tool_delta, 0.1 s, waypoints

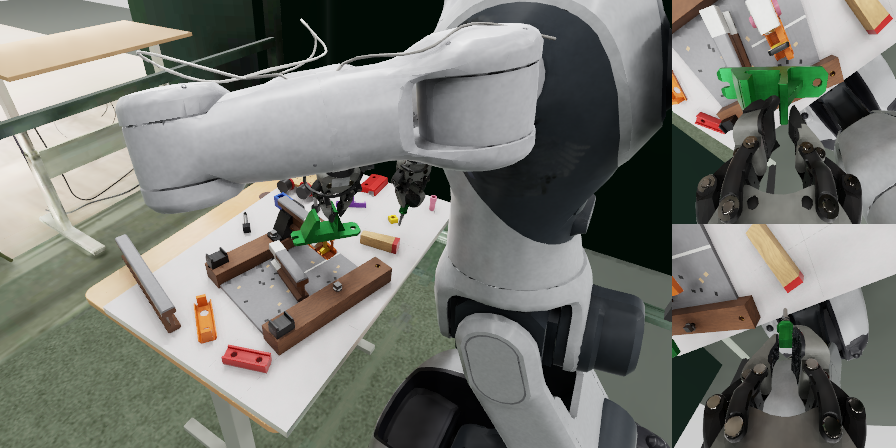R 162 551 820, -12 99 -7, 87 13 47, 13. L 1 487 695, -7 98 20, 96 1 28, 8. Camera 698, 0 60 80, 100 0 0

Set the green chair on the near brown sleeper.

R501501500499499501487 L486518508501500495492
